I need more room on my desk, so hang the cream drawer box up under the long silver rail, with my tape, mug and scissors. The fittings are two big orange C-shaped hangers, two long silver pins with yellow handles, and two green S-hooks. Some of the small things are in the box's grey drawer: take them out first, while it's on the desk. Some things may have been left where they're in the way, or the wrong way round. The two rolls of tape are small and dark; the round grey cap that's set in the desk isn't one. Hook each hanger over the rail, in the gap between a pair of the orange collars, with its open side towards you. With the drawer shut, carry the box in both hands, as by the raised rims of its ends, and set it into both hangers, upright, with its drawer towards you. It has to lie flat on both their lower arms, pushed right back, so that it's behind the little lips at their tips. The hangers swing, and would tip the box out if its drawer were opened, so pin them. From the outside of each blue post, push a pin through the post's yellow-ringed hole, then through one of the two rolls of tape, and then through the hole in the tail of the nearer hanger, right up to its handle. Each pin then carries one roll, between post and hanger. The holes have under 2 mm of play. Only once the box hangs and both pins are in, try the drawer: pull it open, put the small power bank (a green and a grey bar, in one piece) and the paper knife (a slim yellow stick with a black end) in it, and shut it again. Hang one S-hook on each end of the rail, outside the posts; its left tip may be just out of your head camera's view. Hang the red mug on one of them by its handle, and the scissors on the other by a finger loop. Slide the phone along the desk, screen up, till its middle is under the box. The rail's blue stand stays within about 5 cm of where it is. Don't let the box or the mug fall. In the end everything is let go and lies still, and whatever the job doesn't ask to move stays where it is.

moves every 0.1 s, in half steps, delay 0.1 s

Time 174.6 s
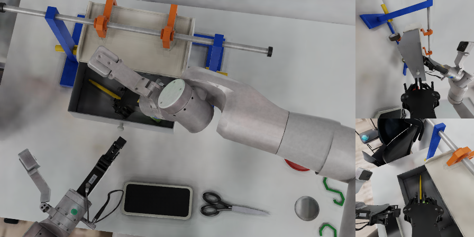C575 R468735324444577532550501586019e579678274 L470740300556508583517402497006e372688229

R609452483502476500500
R622462479502474500500e603458445
R623470473504472499500e596464434
R626484460502472498500
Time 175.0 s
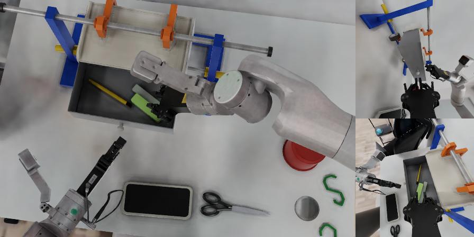C575 R489728318438576520531500595019e597670266 L470740300556508583517402497006e372688229

R627490456502474498500
R627498454502476500500 L502498518
R625502452502478500500e566496410 L505498538e505516491
R622510449502480498500e558506409 L507494552e507522491
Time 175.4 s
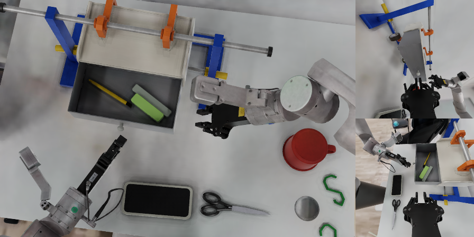C575 R513727307436576507510499600019e613664250 L470740303556508582518402498006e373688229

R618516445502480500500 L507494552500500500500
R617526443500482500500 L507494553
R617532443500484500500 L508492555500500500500
R616540446500486500500 L508492555
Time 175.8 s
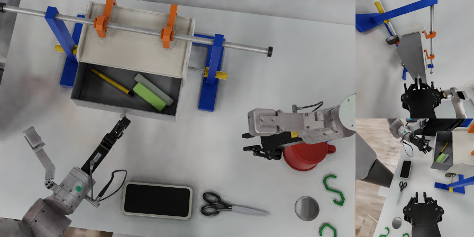C575 R537731295436576497492497600019e623664232 L472739313557509582518402499006e374693229

R616546450498490498500 L508490555e514532498
R614556452498492498500 L507492553500500498500e516536496
R611560454500492500500 L505492554
R607570457498494498500 L505492550500498500500
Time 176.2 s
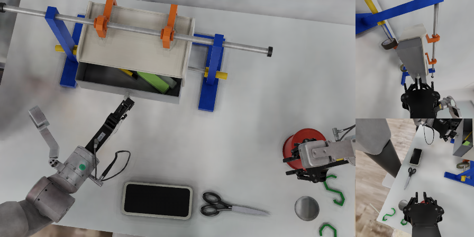C575 R559740284436577491481496598019e626665220 L474739323557510581518402499006e377698229

R601576460498496498500 L504492544
R583578470498496498500 L504494532
R568576481 L504496526
R545562492 L503496522e512522496
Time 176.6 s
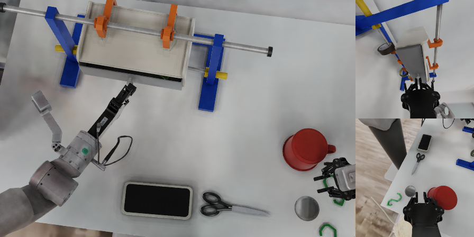C575 R578755277437577489477495597019e626666216 L475738330557510582518402500006e379703231

R534550495496500501500 L503498522e513522494
R524530515496492501500 L500498512
R523514533496488499500 L501498504
R518504546496488499500
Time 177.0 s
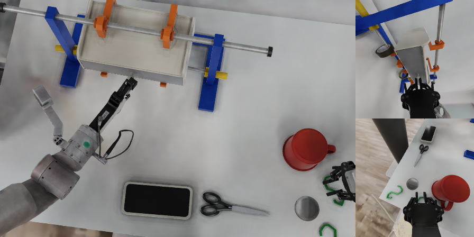C575 R585763278438577484473498596019e625669222 L475738333557510582518402500006e380705231

R516502546496488499500
R508502531500492498500
R502500516
R501498506
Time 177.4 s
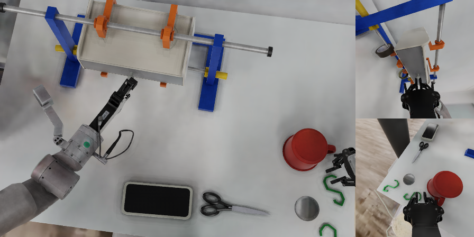C575 R588764284440577478467500594019e623672231 L475738333557510582518402500006e381706231

R501498506
R501498506
R501498504
R501498504
R501498504
R501498504
R501498504
R501498504
R501498504
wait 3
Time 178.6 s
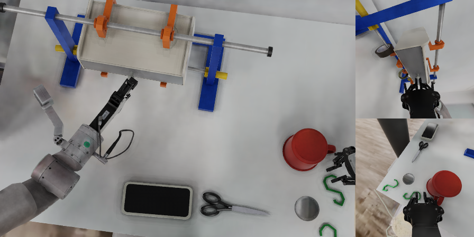C575 R588764285440577479467500594019e622672232 L475738333557510582518402500006e380705231

hold
R500518500 L495500480
R500538500 L493500461
R499540496 L493510450
R499534494 L495516450494502501500
R499524496 L498514468
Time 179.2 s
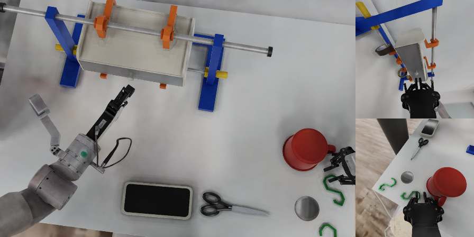C575 R588769285440577479467499594019e621674234 L474736327556508582517402498006e378702229

R499520494e494496517 L500512486e500500486
R499514496498502500490e494490517 L499510494e502506488
R502506500500500500490 L501512492
R502502502500500500485 L501512492
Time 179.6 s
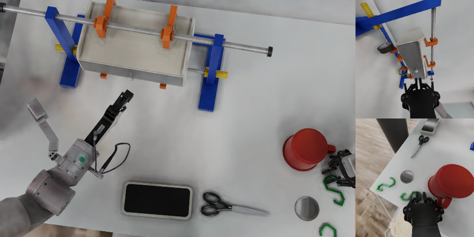C575 R588773285439577479467500595013e620674237 L474736326556509582518402499006e378701227

R502502498500500500490 L501512494
L503512494
L503512494
L501512494
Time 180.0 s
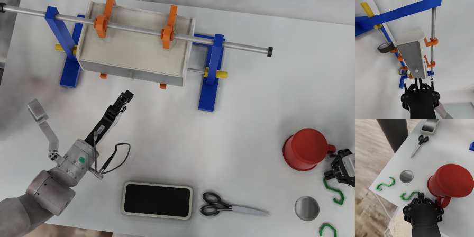C575 R588773285439577479467499594003e620674237 L474736325556509582517402499006e378701227

L501512494
L501512494
L501512494
L501512494
L501510494
L499506496
L500504498
hold
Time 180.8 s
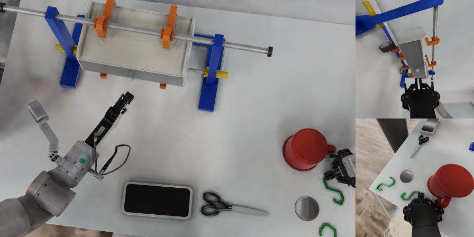C575 R588773285439577479467499594003e620673237 L474737325556510582518402500006e378701227

hold
R500478500
R500454500
R502428512502506502498
R502416518502510502498
R503426522503512506498
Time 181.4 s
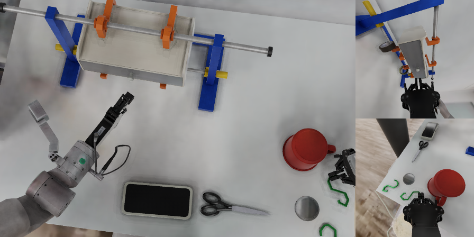C575 R588764284439576479469502595003e622670233 L474738325557510582518402500006e378701227

R501438522505514509498
R494450517505522522498
R486452516505530536498e507492475
R484462516500536540498e506500483
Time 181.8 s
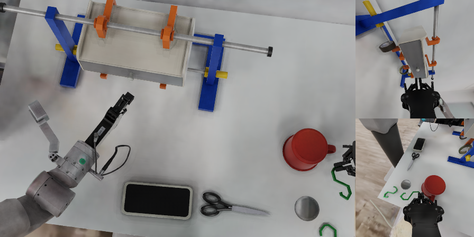C575 R586751287427567490482496598003e624667227 L474738325557510582518402500006e378701227

R483466525498540543498
R476472530494540543498
R474480528488540542498
R468480533484538543498
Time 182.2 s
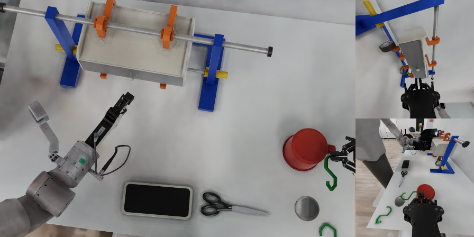C575 R581743293409540512513498599003e625669224 L474738325557510582518402500006e378701227

R464482533482538543498
R457486536480536543498
R455486537475534542498
R453486539472532542498
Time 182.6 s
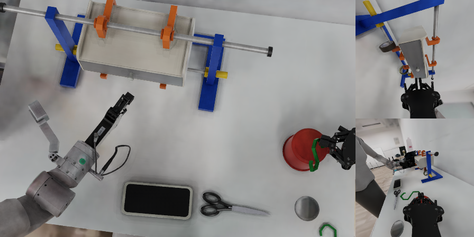C575 R574739301408514536538520590003e625673224 L474738325557510582518402500006e378701227

R451484541470532543498
R447488544467528541498
R445486544465526541498
R446484546463524539498e498518498
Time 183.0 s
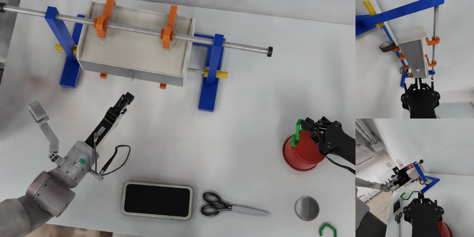C575 R565736311417499556547552571003e624676224 L474738325557510582518402500006e378701227

R444482546461522540498e498518498
R446480546459520542498
R442482544459516542498
R440478547459512540498
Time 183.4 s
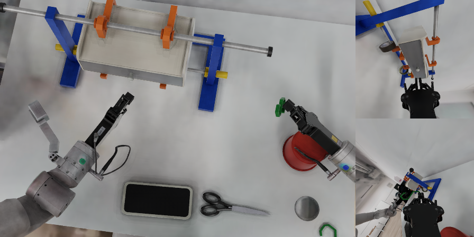C575 R555734321430496571537583542003e623679225 L474738325557510582518402500006e378701227

R438474547459508540498
R442468544463506539498e491524509
R443466542467504537498e490536499
R457476528474502530498
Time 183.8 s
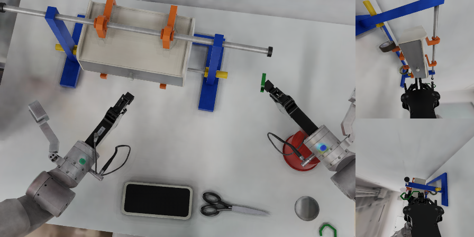C575 R544730331436500576514598512003e622682227 L474738325557510582518402500006e378701227

R468482519481500523498
R487494510490502514498
R496502501497502506498
hold
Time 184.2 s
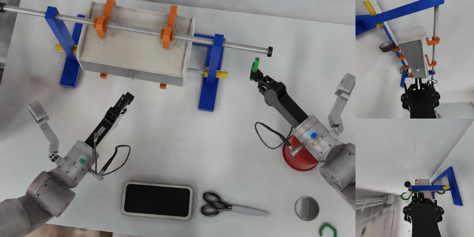C575 R539727334436501577501600500003e620690224 L474738325557510582518402500006e378701227

R501494504
R501496504
R501496504
R500496502
R500496502
hold
hold
R501498504
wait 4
R505502509504498499498
R508502517508496497498
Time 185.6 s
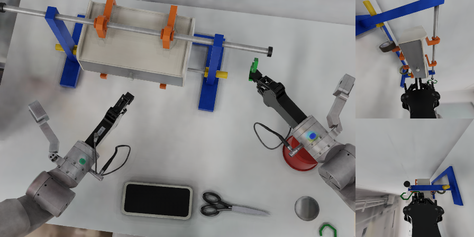C575 R539727334436500577501600501003e619691225 L474738325557510582518402500006e378701227

R508500525506498497498
R506498529e484532502
R504496532e482538499
R506504525
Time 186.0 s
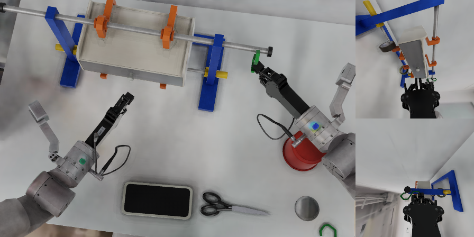C575 R540727340434498575502600504003e618694226 L474738325557510582518402500006e378701227

R502508514
R502504512
R502504514e485526496
R502504514e483532494
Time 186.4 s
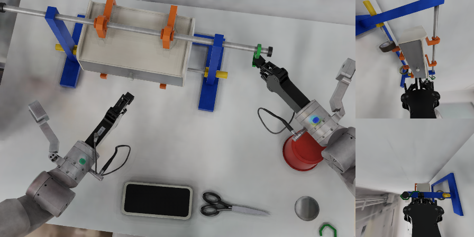C575 R541728343435499576502600504003e615697227 L474738325557510582518402500006e378701227

R501512504
R500516500
R500512498
R499508496e488522488
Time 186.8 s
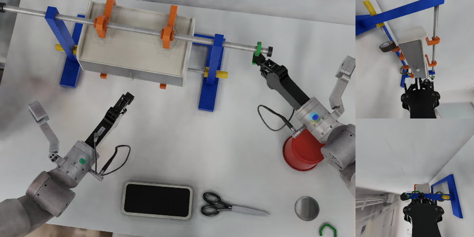C575 R541730345435498576502600504003e613701226 L474738325557510582518402500006e378701227

R497506496e488526484
R499506496
R497506496
hold
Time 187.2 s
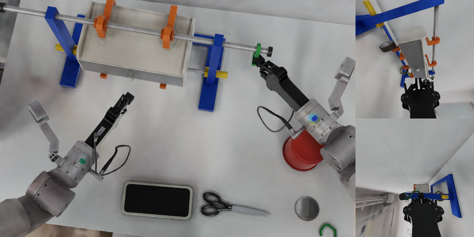C575 R541731344435498576502600504003e612704225 L474738325557510582518402500006e378701227

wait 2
R500500500500500500514
R500500500500500500514
R500500500500500500511
hold
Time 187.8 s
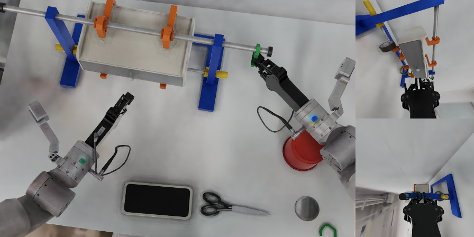C575 R541731344435498576502600504015e612704224 L474738325557510582518402500006e378701227

hold
hold
hold
R505502491
R512502484
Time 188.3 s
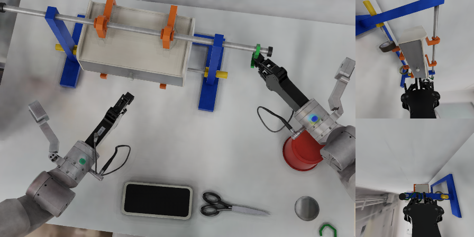C575 R541731344435498576502600504016e612704224 L474738325557510582518402500006e378701227

R516500482
R516500484e501506476
R524500472e505504465
R533504459
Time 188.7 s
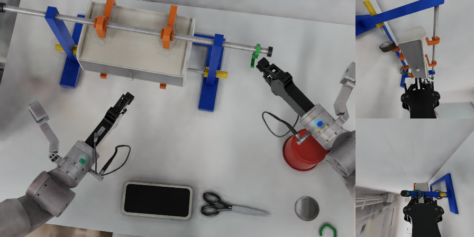C575 R544730340435498576502600504016e613703220 L474738325557510582518402500006e378701227

R534508439503496492529
R532506427508494483529
R537510404515490474518e534444437
R541514385517488465500e535426433
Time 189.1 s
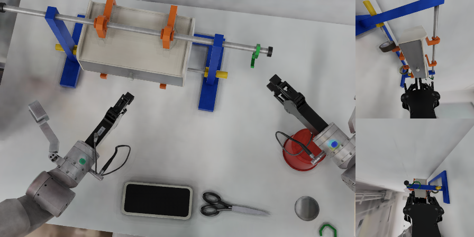C575 R550730328432499573510599510042e618697211 L474738325557510582518402500006e378701227

R550526380517488461500
R550530376517484459500
R552534378518484457500
R552538378518484457500
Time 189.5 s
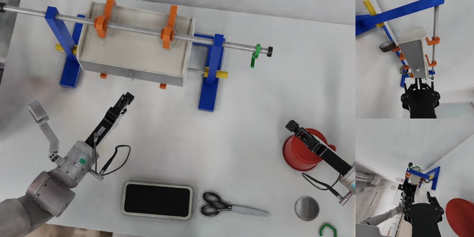C575 R560734304426507567534590528044e625679201 L474738325557510582518402500006e378701227

R556542379518484457500
R556544381520484455500
R559548385520484453500
R561550387520482453500
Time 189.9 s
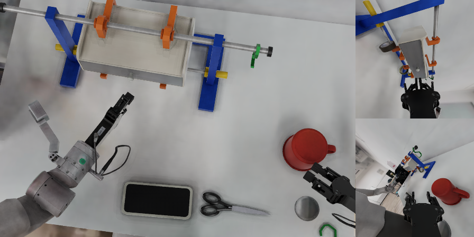C575 R570741281423520561556567548044e626661200 L474738325557510582518402500006e378701227

R566554392522482453500
R568556396522484453500
R567558404522484453500
R566560410522484455500
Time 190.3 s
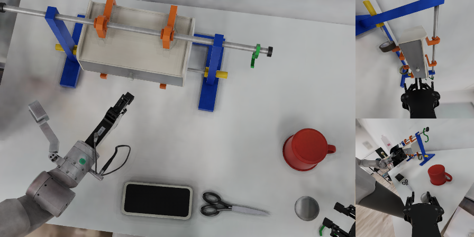C575 R583751259425536556566534567044e626653201 L474738325557510582518402500006e378701227

R559554429519486461500
R551550445514490468500
R537538465511492476500
R529532476508494483500
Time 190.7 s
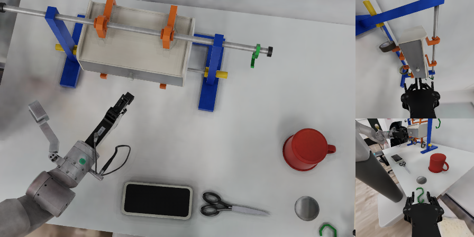C575 R594762246431548554564506576044e626654201 L474738325557510582518402500006e378701227

R515516490505498491500
R506504497
hold
hold
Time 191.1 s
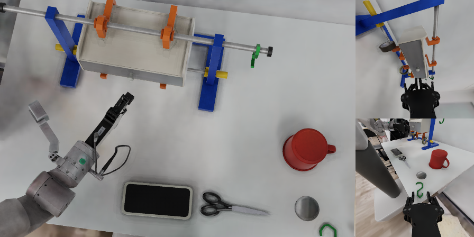C575 R597765244433550555563500577044e626656201 L474738325557510582518402500006e378701227

R491516507
R482530515
R478528519
R484520518
R490514514
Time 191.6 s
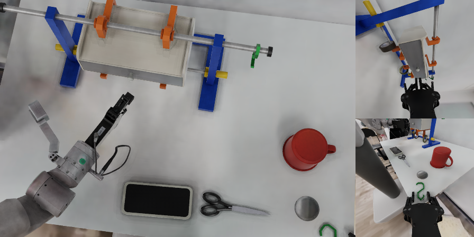C575 R593770246433551554563501577044e626660199 L474738325557510582518402500006e378701227

R493510509
R497506506502498500460
R501502504500498500460
R502500502500500500470
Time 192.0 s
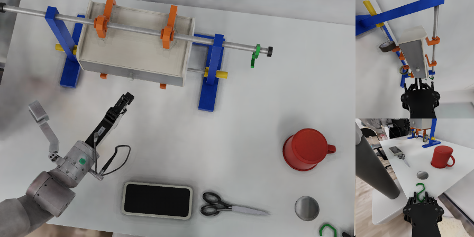C575 R592772247433550554563500578027e626662199 L474738325557510582518402500006e378701227

R502500502500500500477
R502500502500500500477
R500500502500500500477
hold
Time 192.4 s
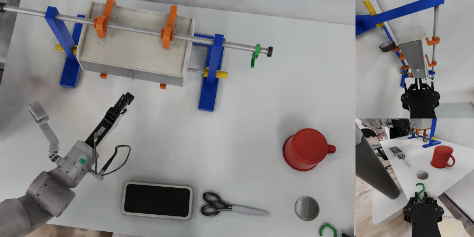C575 R592772248432550554563501578024e626662199 L474738325557510582518402500006e378701227

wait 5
R500478500 L507498495514502516515
R500456500 L515496490527504535515
R494454503500500498490 L520498487532506544509
R487462506 L524496485537506547500
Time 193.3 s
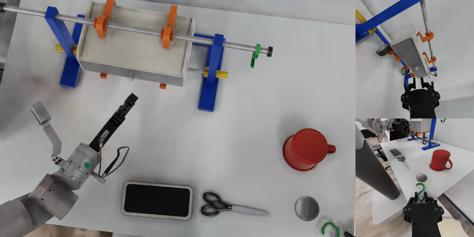C575 R592767249433550555563500578024e626658200 L476738323557510582535407487019e378702228

R468484517495502495490 L524498483539506547500
R456504530493504493490 L526500480539506547500
R427504555493506491490 L522502481537506547500e509518495
R409502571492508487490 L522504481537506547500e511520490
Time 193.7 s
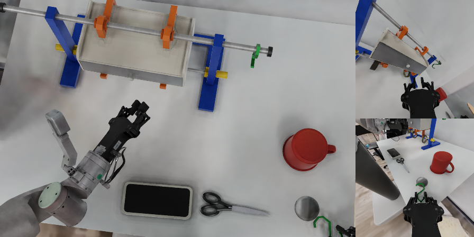C575 R585766253438556554566500575024e626652201 L481738319558507582564434460020e379703229

R390488580492506489490 L520508481537504547500
R386484582492506489490 L522512481537506547500
R381476587492508489490 L524510483537506547500
R381470587493508491490 L524510483537506547500
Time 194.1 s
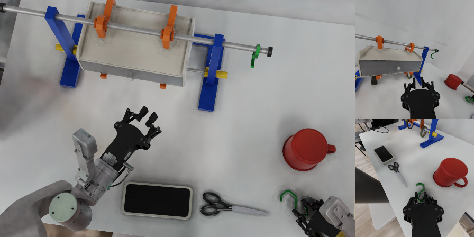C575 R566767269449569552570498571024e626656201 L485739315559504581579476444020e381707228

R379460589495508491490 L526512482539506547500
R379456589495508491490 L524514485539504549500e517524490
R373444592497506492490 L527516488537504549500e519526489
R376438594497508494490 L527518488537504547500
